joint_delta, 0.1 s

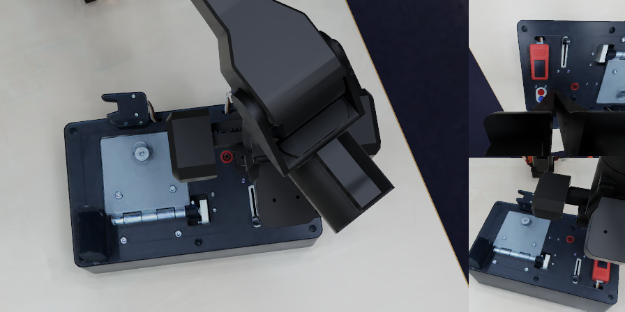R joints 17 102 84 -74 0 30, 301 96 124, -4 0 -100, -22 -97 1, 0. Camera 454 4 873, -21 8 -98, 35 94 0

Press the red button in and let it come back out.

R519493476519498522500
